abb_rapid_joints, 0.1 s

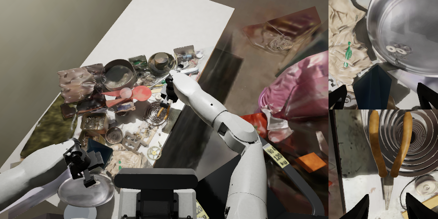R joints -64 -18 79 57 23 29 75, 696 -24 70, -5 9 -99, 39 92 6, 46. L joints 54 93 -78 -138 -12 -17 75, 272 318 207, -15 -8 -99, -46 89 0, 89. Camera 54 -28 1281, 43 2 -90, 2 -100 -2
T_ROB_R: MoveAbsJ [-63.8,-18.4,79.4,56.9,23.4,29.0,75.4], vmax, fine, tool0;
T_ROB_R: g_MoveTo 45.6;
T_ROB_L: MoveAbsJ [54.5,92.7,-77.8,-137.9,-11.8,-17.0,75.3], vmax, fine, tool0;
T_ROB_L: g_MoveTo 89.3;

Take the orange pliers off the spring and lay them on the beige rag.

T_ROB_R: g_MoveTo 45.9;
T_ROB_L: MoveAbsJ [54.5,92.8,-77.8,-138.0,-11.8,-17.0,75.4], vmax, fine, tool0;
T_ROB_L: g_MoveTo 90.0;
